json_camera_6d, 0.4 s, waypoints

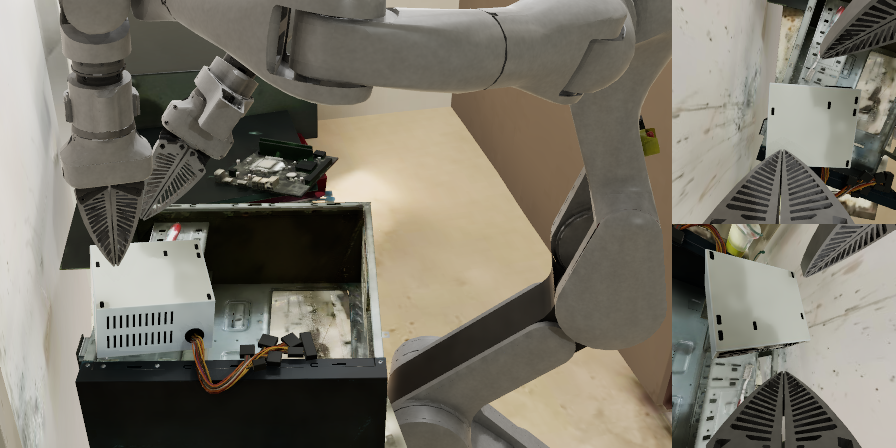R -269 -20 1289, -56 83 8, -78 -49 -38, 0. L -278 37 1135, -6 85 53, 93 -14 33, 0. Base. Camera 978, 0 -83 -56
{"right": {"position": [-0.269, -0.020, 1.289], "rotation": [0.270, 0.275, -0.923, -0.784, -0.493, -0.377], "gripper": 0.000}, "left": {"position": [-0.278, 0.037, 1.135], "rotation": [-0.355, -0.511, 0.782, 0.933, -0.141, 0.332], "gripper": 0.000}, "base": [0.000, 0.000, 0.000]}

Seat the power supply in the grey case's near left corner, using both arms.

{"right": {"position": [-0.280, -0.016, 1.277], "rotation": [0.339, 0.289, -0.895, -0.795, -0.421, -0.437], "gripper": 0.000}, "left": {"position": [-0.256, 0.074, 1.101], "rotation": [-0.278, -0.591, 0.757, 0.956, -0.090, 0.281], "gripper": 0.000}, "base": [0.000, 0.000, 0.000]}
